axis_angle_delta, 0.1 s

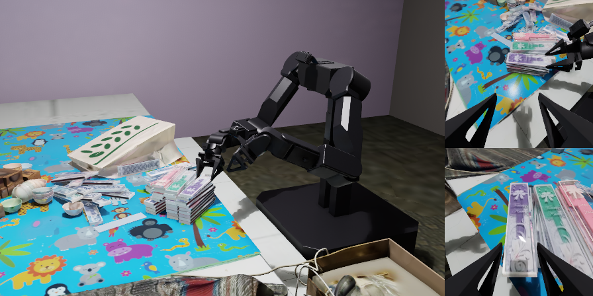R 566 85 119, 53 57 -63, 73 -68 0, 59. L 522 276 234, 57 -43 -70, -60 -80 0, 72. Camera 1076 1686 853, -32 -88 -34, -94 34 0

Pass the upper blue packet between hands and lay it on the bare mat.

right position: 0.5 -1.6 3.2; rotation: -0.03 -0.15 -0.99 2.0; gripper: 6.0
left position: 0.0 0.0 0.0; rotation: -0.70 -0.71 0.06 0.1; gripper: 7.2
